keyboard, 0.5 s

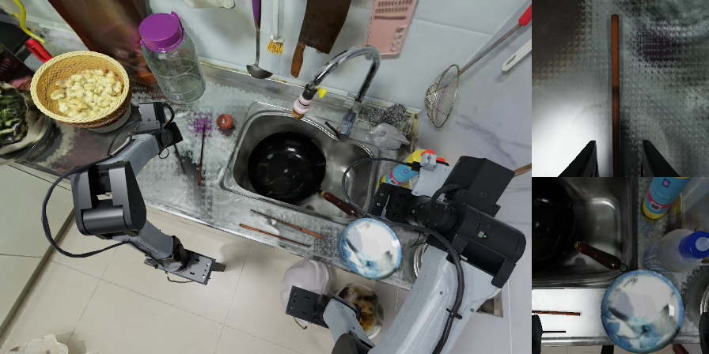R 294 521 143, 14 89 43, 96 -1 -29, 98. L -344 757 455, -21 81 55, 91 -4 41, 29. Camera 819, 0 93 36, 100 0 0

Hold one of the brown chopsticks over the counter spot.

L> d1 f17 s1 k3 x3
